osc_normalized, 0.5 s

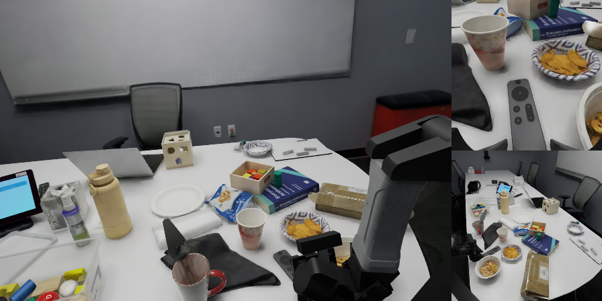R 332 202 25, 83 -33 -44, -37 -93 -1, 56. Camera 17 596 620, 77 -48 -41, -56 -82 -10

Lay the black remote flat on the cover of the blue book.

[0.004, -0.004, -0.011, -0.012, 0.007, 0.004, -0.52]
